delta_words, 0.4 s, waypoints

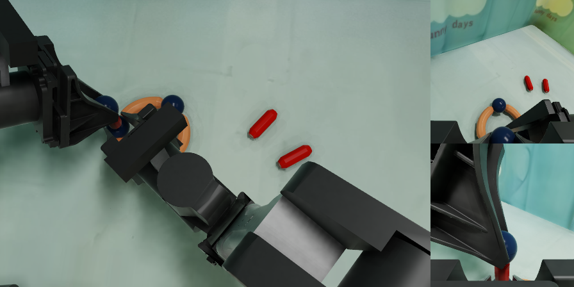R -134 606 199, -70 14 70, 71 -1 70, 29. L -143 548 202, 79 47 40, 57 -32 -75, 31. Camera 649, 0 96 28, 100 0 0

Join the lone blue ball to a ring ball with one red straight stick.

R left 2 up 5 away 2 tipaway 1 tipleft 1 close 1 L up 3 away 2 tipaway 2 tipright 1 close 31
